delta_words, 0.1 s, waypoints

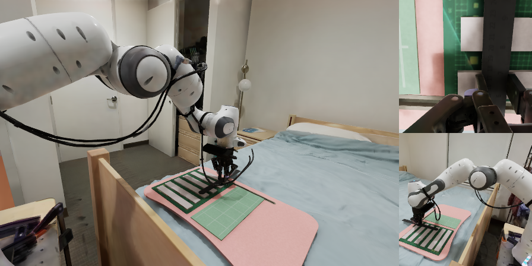R 138 418 761, 1 100 0, -75 1 66, 26. Camera 458, 2 26 97, 100 -7 0

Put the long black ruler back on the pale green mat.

R right 1 up 44 near 52 tipaway 0 close 26
